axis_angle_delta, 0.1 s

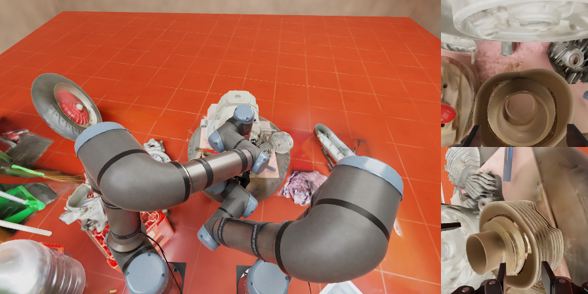R 464 -79 353, 68 -22 -70, -67 22 -71, 40. L 547 -104 374, 22 0 -97, 1 -100 0, 87. Camera -107 -43 1183, 64 3 -77, 4 -100 0

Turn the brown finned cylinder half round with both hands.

right position: 0.3 -0.1 -0.2; gripper: 0.0
left position: 0.1 0.0 -0.3; rotation: 0.67 0.74 0.02 0.1
